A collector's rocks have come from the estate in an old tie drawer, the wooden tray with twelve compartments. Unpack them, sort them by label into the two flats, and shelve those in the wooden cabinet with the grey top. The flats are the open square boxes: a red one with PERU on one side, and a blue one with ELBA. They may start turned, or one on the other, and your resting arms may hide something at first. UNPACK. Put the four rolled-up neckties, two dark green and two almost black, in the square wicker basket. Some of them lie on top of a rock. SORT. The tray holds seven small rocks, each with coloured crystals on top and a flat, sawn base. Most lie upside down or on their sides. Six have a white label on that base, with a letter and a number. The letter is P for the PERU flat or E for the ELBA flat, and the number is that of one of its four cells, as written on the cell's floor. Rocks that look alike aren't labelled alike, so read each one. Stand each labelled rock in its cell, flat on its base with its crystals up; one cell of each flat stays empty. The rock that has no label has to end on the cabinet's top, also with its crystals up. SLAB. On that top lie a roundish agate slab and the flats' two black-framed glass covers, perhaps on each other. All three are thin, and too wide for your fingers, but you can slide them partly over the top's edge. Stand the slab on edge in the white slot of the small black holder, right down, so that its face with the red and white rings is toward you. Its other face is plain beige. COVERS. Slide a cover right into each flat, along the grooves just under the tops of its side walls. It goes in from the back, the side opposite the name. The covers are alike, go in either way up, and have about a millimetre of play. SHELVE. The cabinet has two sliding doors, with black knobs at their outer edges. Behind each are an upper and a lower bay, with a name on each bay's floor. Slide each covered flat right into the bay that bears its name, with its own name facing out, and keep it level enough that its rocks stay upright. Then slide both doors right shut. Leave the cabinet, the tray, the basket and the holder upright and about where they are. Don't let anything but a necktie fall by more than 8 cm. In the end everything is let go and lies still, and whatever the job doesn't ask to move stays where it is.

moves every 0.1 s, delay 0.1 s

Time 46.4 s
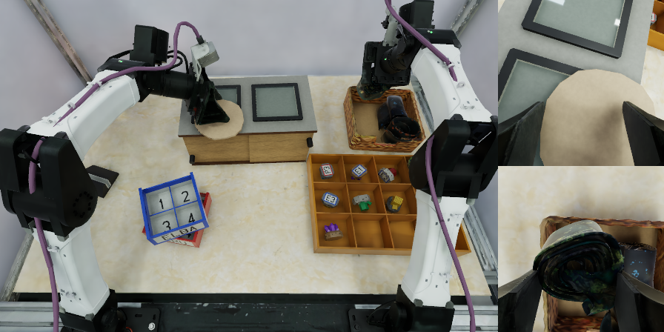C559 R587641401502576565600501495063 L484633374589542519527485405079

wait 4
R502503499499500500490 L499500501498499500500
R504507497497500500490 L499499501
R506516496495500500490 L498491502497500501500
R508525496494500500490 L499483503496500501500
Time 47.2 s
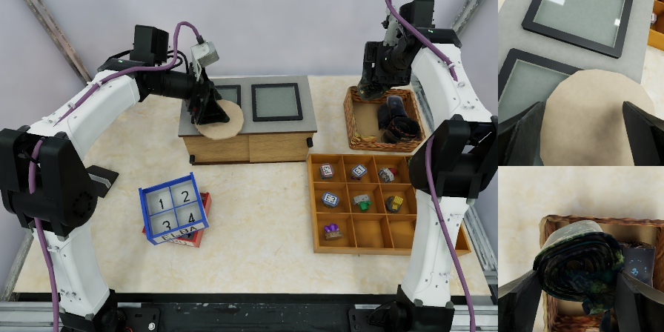C559 R587642400503577564600501494063 L484633374589542519527484405079

R506535498493499500490 L499470503497500500500
R506543499493499500490 L500458500
R507546500493499500490 L502445498503501498500
R507546500494499500490 L504435499508502498500
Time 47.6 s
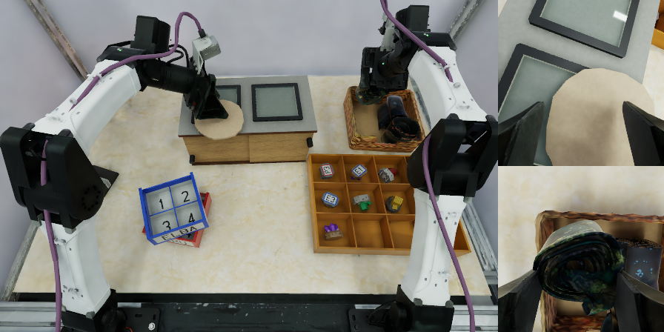C559 R587649400502580560600501494063 L482629376586547519531481407079

R506539501496499500490 L504445493512500502500
R506532500 L504460487514499506500
R506522501 L503475480517497511500
R507515503 L505473477522497514500
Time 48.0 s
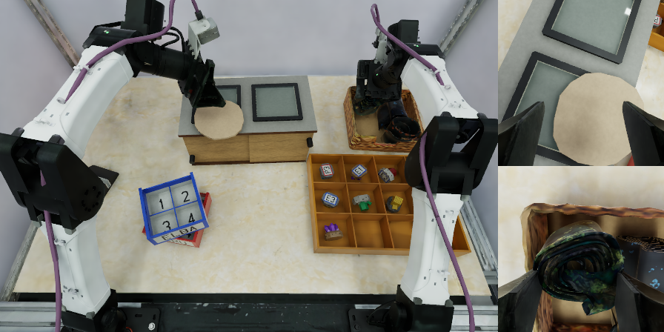C559 R586657399502583556600502494063 L481625374581554524536486408079

R507508504501499500514 L505465481529498515460
R507507504501499499512 L504460488533497515460
R507507503500499500512 L502463493534497515460
R506507502 L501467495533496515486
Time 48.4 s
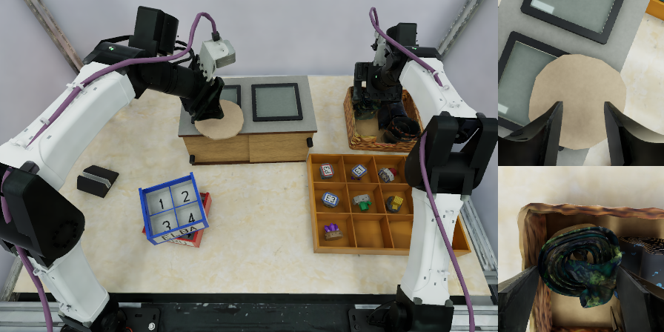C559 R587657399502582557600501494074 L481624364568565535540508409037

R506500501501500500500 L501468496532496515491
R504493500 L502467497532495515500
R501477499503499500500 L502465497532495515500
R499463499505499500500 L502463498532496514500
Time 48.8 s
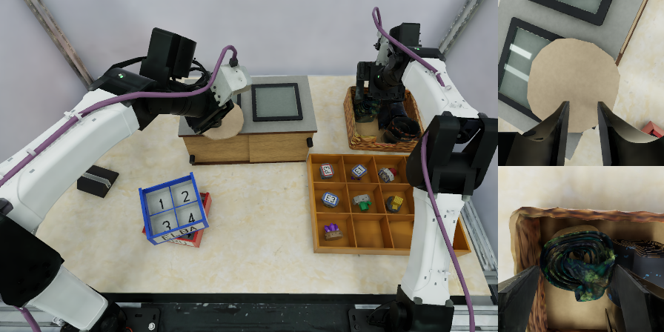C559 R589657400503582557600501494074 L480626358552569550539533414028

R499460499506499500500 L501462503528497509500
R503453489506496499512 L501462502527496509500
R507448478505493499512 L501463500528496510500
R513455464502488498509 L503465497527496510500
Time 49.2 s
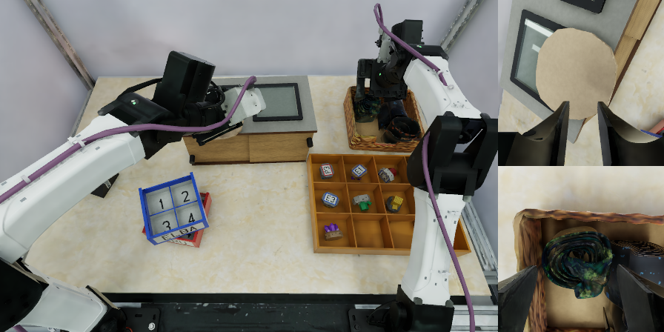C559 R589653398502581559600500496086 L479625355538568563534553423028

R516466457500485498500 L505464495526497509500
R517481453498483498500 L503462500526496507500
R509490466498486499500 L501462504522497503500
R507494468498485499500 L502463502521498502500
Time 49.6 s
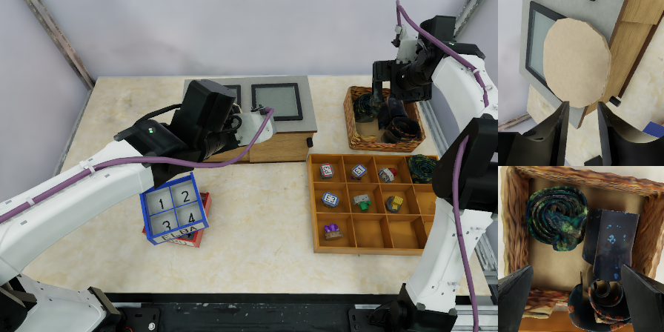C559 R597647386497583556600498507086 L479625351526563573526569432028

R506492467498483499500 L503463501520498502500
R508493458497481499500 L505465497521498504500
R507488465499484499500 L506466498519499501500
R508487463498484499500 L505467498519498502500
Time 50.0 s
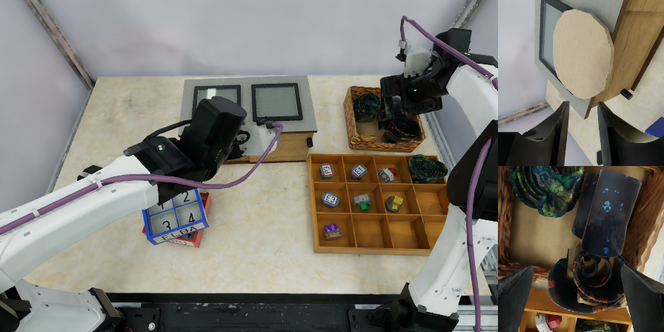C559 R602649377492585553598497520086 L479624349519557580519578440028

R506490459497483499500 L503466498519497502500
R506496451494481500500 L504465495520497503500
R503497457494484501500 L505466496518498501500
R504496456494484501500 L503467496518498501500
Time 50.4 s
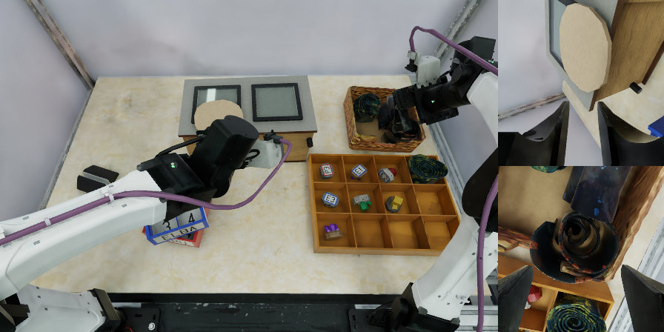C559 R607648367487586549595496532086 L479624347511550586512585449028

R503497455494483500500 L502467496519497502500
R504499447492481501500 L503468493520497503500
R502496455494484501500 L504468495517498501500
R503496455494484501500 L503469496517497500500
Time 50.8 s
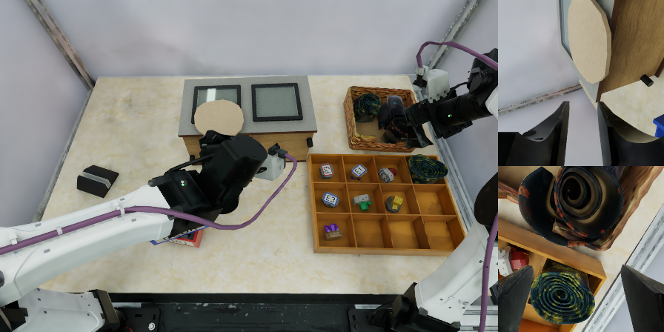C559 R613649357484589543590495544086 L479623344505541591503591459028

R501498453493483501500 L502470496518497501500
R501499449492481502500 L503475493518497502500
R501499451492483502500 L504480494518497500500
R499498455493484503500 L505482497518497497500
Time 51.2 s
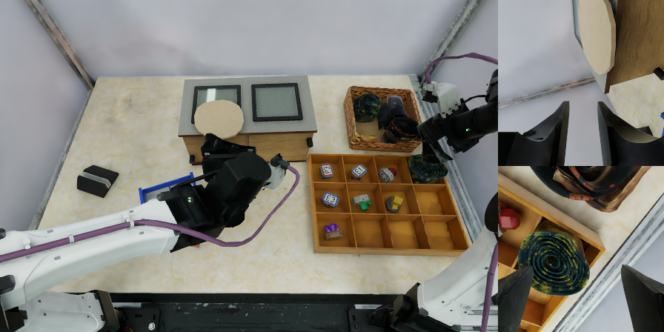C559 R618650347481591536583495556086 L478622341499531595497595469028

R492497466495488504500 L505489501517498494500
R487495476496491505500 L506495502516500493500
R484494483497495505500 L507498504515501491500
R483494487498496505500 L509498505514502490500
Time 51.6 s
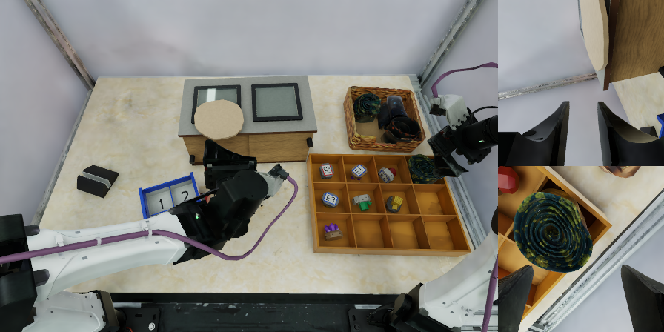C559 R620650342480592532578495563086 L477628341496520598494598479028

R484494487498498505500 L510497506514502490500
R484494487498498505500 L509496507514502490500
R486494489498499505500 L508495508514502490500
R489497492498499504500 L507493509514502490500
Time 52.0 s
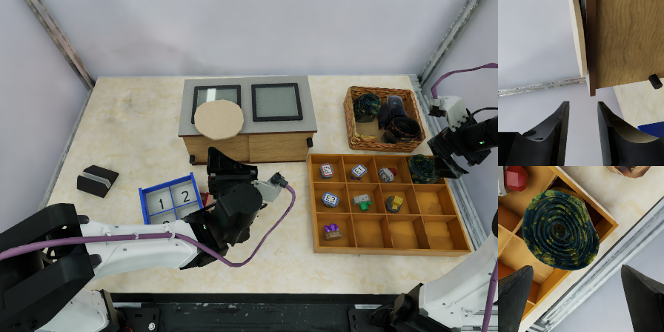C559 R618648340477592532577497564086 L478635341497514599494599486028

R493500496498499503500 L507487508512503490500
R496503498 L506484508511503490500
R498503500 L504482508510503491500
R500502501 L504485509510502492500
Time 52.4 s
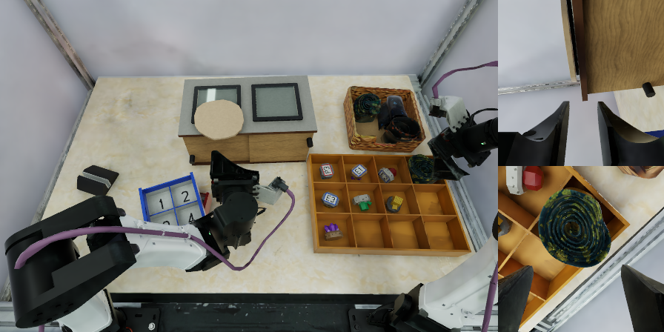C559 R616648339475592531577500564086 L479636342498509600496599491028

R501502501 L504489509508503493500
R501502501 L504490509507503494500
R501502501 L504489509507503495500
R501502501 L505488508506503495500
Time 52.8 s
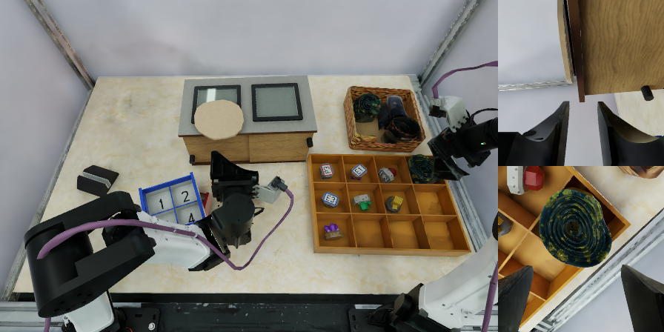C559 R616648339475592531577500564086 L478639343496507600495600493028

R501502501 L506487507506504495500
R501502501 L506484506506504494500
R501502501 L506482506506504494500
R501502501 L505484506505504494500
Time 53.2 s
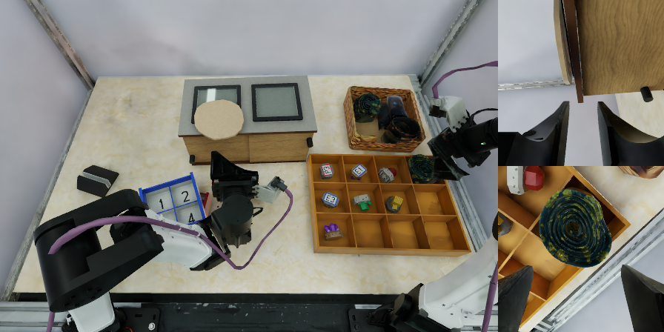C559 R616648339475592531577500564086 L478639343496506600495600494028

R501502501 L505485506505504495500
R501502501 L505486505504503495500
R501502501 L505488504503503496500
R501502500 L505491502502502497500
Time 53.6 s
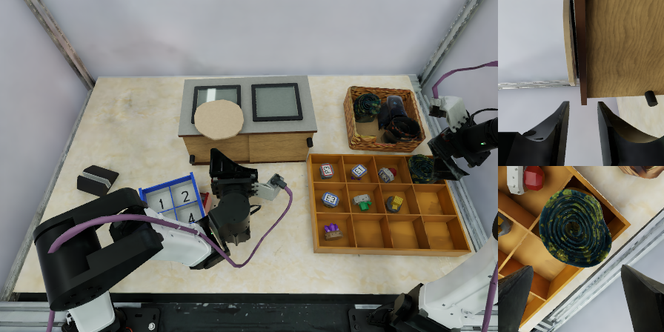C559 R616648339474592530577500564086 L479637344498504600497600496028

L504492502502501497500
L502492501
L501493501
L501494501
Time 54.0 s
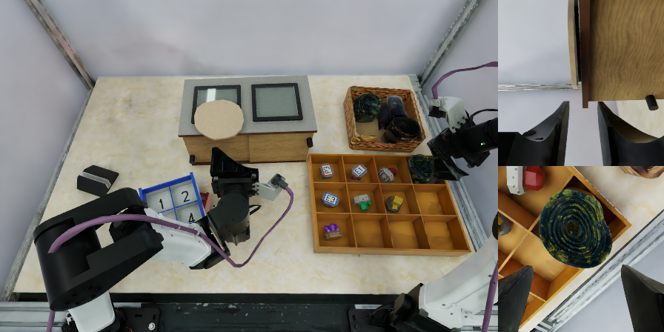C559 R616649339474592530577500564086 L479637345499503600498600497028

L501495501
L501496501
hold
hold
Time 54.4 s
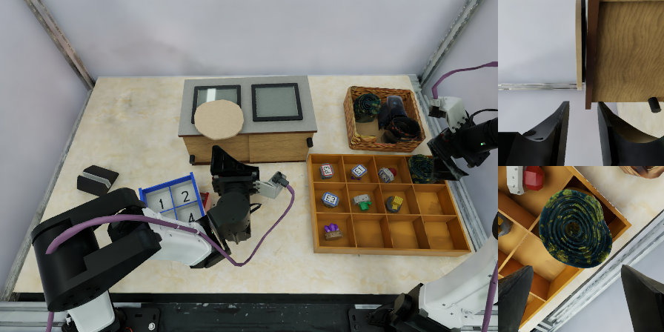C559 R616649339474592530577500564086 L480635345499502600500600498028

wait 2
R499504502 L500500505500500501500
R499508505501499499500 L501499510
R496517508501498499500 L501499520
R494524511501497499500 L501500526
R494526513502497499500 L502504527498502503500
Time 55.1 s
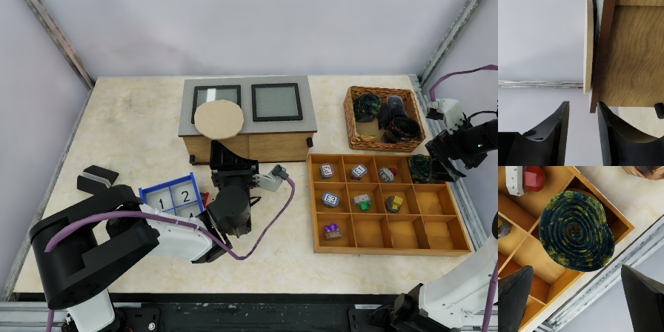C559 R615652339473592529576501565086 L479632349497499600504600501028

R495524514502498499500 L503510525497503505500
R498518511 L505516519496503506500
R499512509502500499500 L505517515496503506500
R499506507 L506517510496503506500
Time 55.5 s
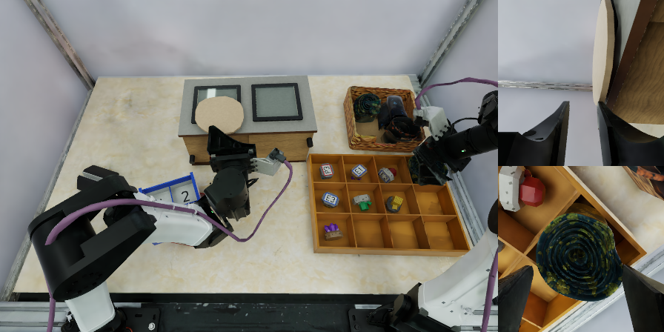C559 R613659341473592528574502567086 L478630356496498600504600502028

R500502506 L505516506496503505500
R500501504 L505516504496502505500
R500501503 L505516503496502505500
R500501503501501499460 L505516503497502505471
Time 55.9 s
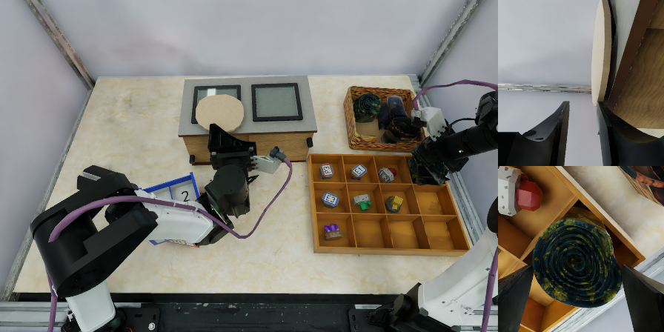C559 R613660342473592529574501567086 L478630357497499600504600501028

R500501503501501500460 L504516503497502504471
R500500502500501500460 L503514502497502504483
R500500501500501500460 L502507501498501502500
R500500501500501500460 L501503500
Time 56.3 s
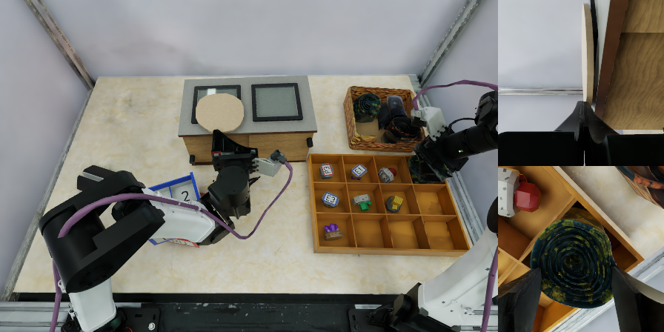C559 R613660342473592529574501567064 L479633357498501600501600499000

R500500501500501500460 L501503500
R500500500 L501504500
R499500499 L501504500
R498494497498500500490 L500501500498500502500
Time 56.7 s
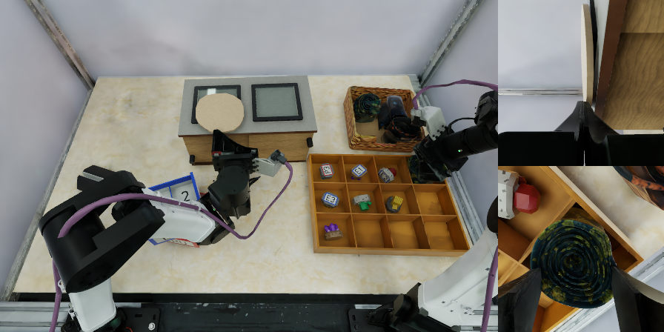C559 R613660342473592529575501566064 L479634357498501600500600499000

R497488494 L500498499
R497472493497499501490 L498488496498500502500
R497457494 L497477492
R498442498500500501490 L485465484493500502500
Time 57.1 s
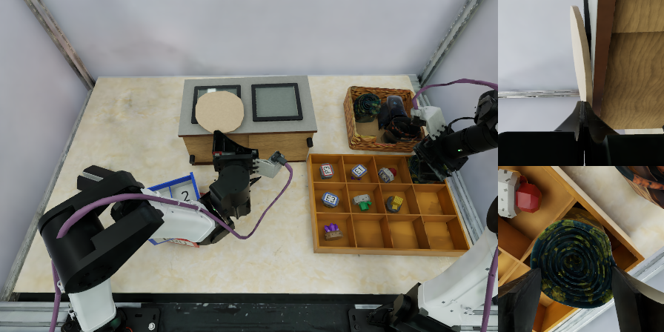C559 R613657342474592528575501566064 L479633357499504600497600496000

R498437501502500500490 L474457477489500501500
R492443505502503501490 L464460473485499502500
R486448510504507501490 L458473472481499504500
R482457511503508502490 L460495476478498508500
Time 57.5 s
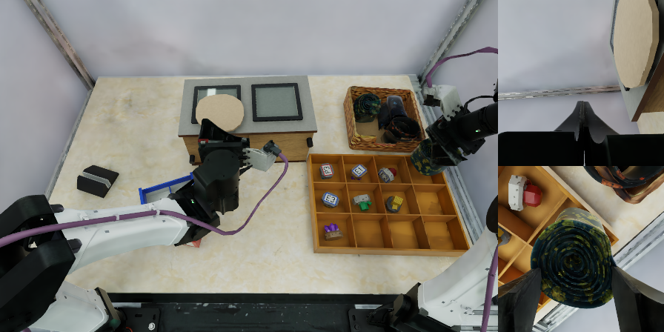C559 R613642346475591532576498565064 L472615352501510599499599490000

R477465516504512504490 L460508480475498511500
R476466522505516504490 L461504481475499511500
R478470525506518504490 L462495482479498508500
R477473531508520503490 L459489482480498506500
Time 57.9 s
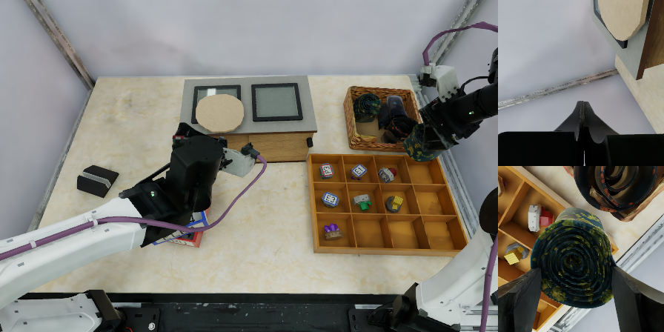C559 R605636351475590535582501557064 L461615348499533594487593467000

R479477537509521503490 L459490482479498506500
R483479536509520502490 L462495484480499506500
R483482541511521502490 L462497484480499507500
R483487544511522502490 L461499483479500507500
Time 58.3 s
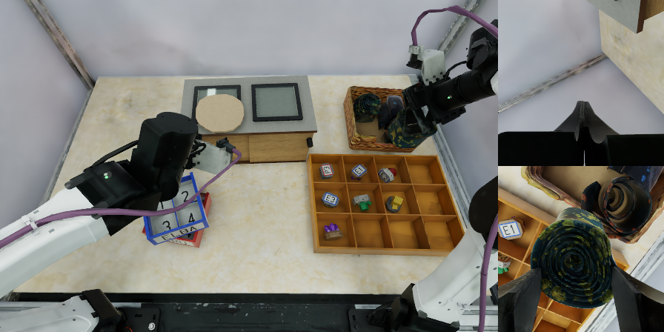C559 R596633359478588542590502543064 L450612345495550586482585450000

R486490541511521501490 L464497485481500507500
R485494543511521501490 L463496487482500507500
R485497545512522501490 L464497487481502508500
R488497542512521501490 L467498489483502507500
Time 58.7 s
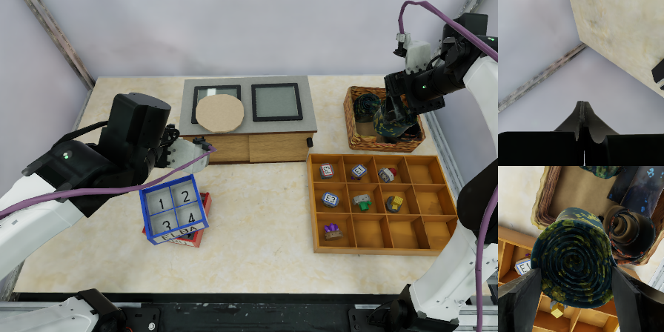C559 R588636370485585551597502525064 L437612342490568573480570432000

R491498538511518501490 L463500491480502508500
R494499533510516501490 L461505493478503510500
R500496525509513500490 L469506495481503509500
R503494518508509499490 L468510496480504509500
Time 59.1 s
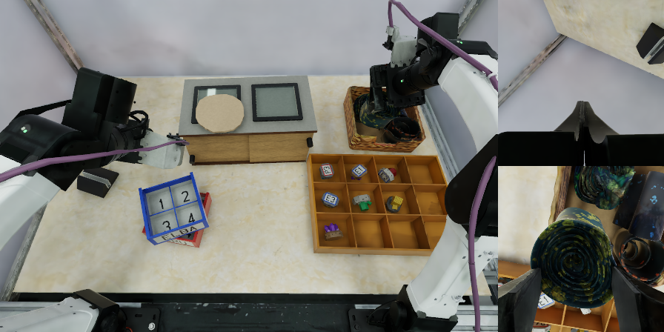C559 R583638377490583555599503514064 L425613342485579560478557421000

R505491513507506499490 L468511496479505509500
R507491510506504499490 L470508498483505508500
R506490508505503499490 L468510500482505509500
R506490508505502498490 L467513500481506509500
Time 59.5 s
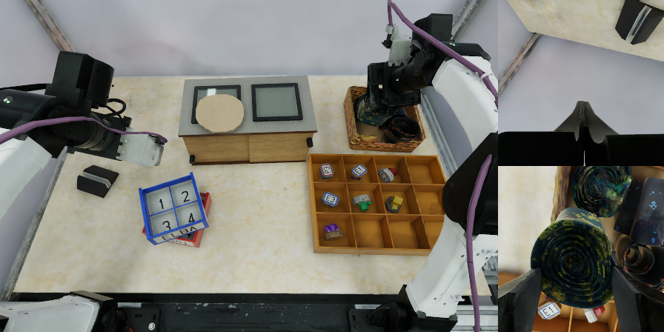C559 R583638378492582557599503510064 L416617342481588544474539412000

R505491506504502498490 L470510503483505508500
R504492505503501499490 L467514504482504508500
R503493503 L467516504481505509500
R502493502 L468515504483504508500
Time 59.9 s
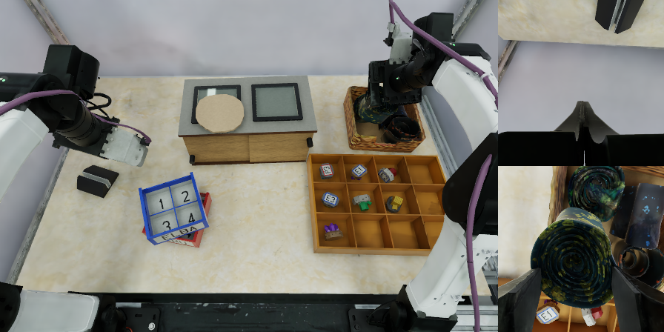C559 R584638379494580559600501509064 L406623344477593528472521406000

R500494502 L469519505482504509500
R500494502 L474518505483505509500
R500494502 L477516506484505509500
R500494502 L482509502489504508500
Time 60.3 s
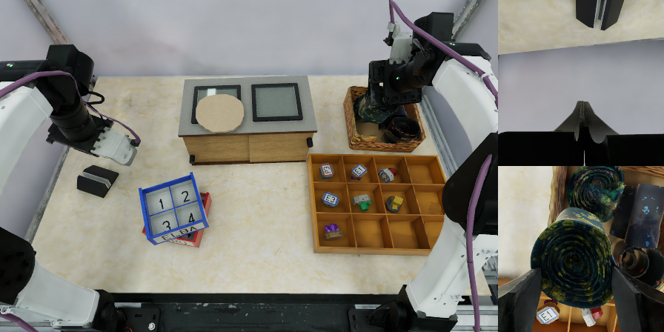C559 R584637380494580559600501509064 L399631347474596513470504405000

R500496501 L486507500490503508500
L490505499491503508500
R500501498 L492506500491502509500
R500501498 L492508500491502509500
